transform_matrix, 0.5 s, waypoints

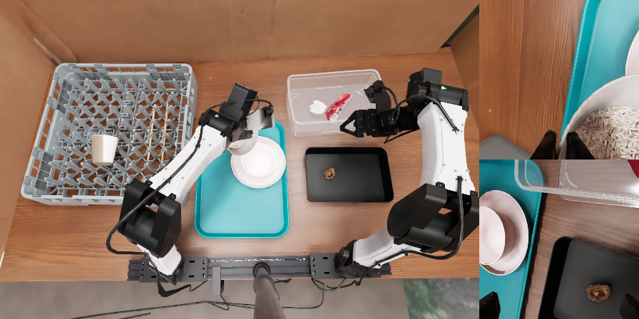R 359 -273 212, 23 49 -84, 18 -87 -46, 68. L 424 30 164, 52 -17 -84, -85 -11 -51, 9. Camera 38 30 914, 32 2 -95, -3 -100 -3
right matrix: 0.956 0.180 0.230 0.359 0.046 -0.870 0.490 -0.273 0.288 -0.458 -0.841 0.212; gripper: 0.068
left matrix: 0.010 -0.852 0.524 0.424 -0.979 -0.114 -0.167 0.030 0.202 -0.511 -0.835 0.164; gripper: 0.009

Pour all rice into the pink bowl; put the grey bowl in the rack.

right matrix: 0.956 0.180 0.230 0.359 0.046 -0.870 0.491 -0.273 0.289 -0.459 -0.840 0.212
left matrix: 0.010 -0.811 0.584 0.422 -0.993 -0.079 -0.092 0.029 0.121 -0.579 -0.806 0.166; gripper: 0.000
